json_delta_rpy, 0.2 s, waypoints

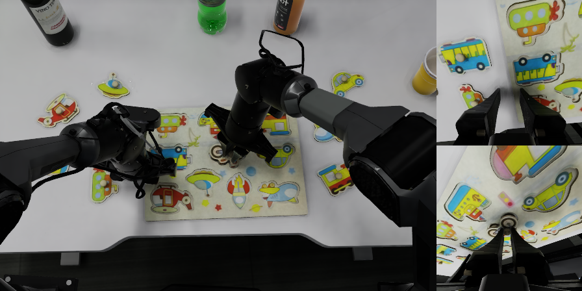R 273 -25 33, -21 18 -96, -63 -78 -1, 12. L 235 146 18, 0 0 -100, -13 -99 0, 35. Camera 5 1 853, 32 0 -95, 0 -100 0

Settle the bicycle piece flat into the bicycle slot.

{"right": {"position": {"x": -0.5, "y": 1.2, "z": -5.2}, "rotation": {"roll": 0.6, "pitch": 1.0, "yaw": -1.5}, "grip": 0.00}, "left": {"position": {"x": -4.0, "y": 4.6, "z": -10.0}, "rotation": {"roll": 0.7, "pitch": 1.3, "yaw": 0.4}, "grip": 0.34}}
